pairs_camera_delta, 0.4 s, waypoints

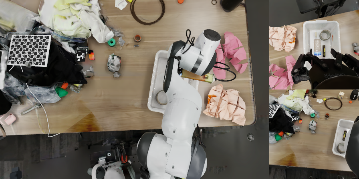R 265 -65 1159, -9 43 90, -98 -18 -1, 81. Camera 1352, 0 -10 -100

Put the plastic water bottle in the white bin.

position x=+7 y=+1 z=-2 rotation rx=+0.0 ry=+1.6 rz=-1.3 grip=-1
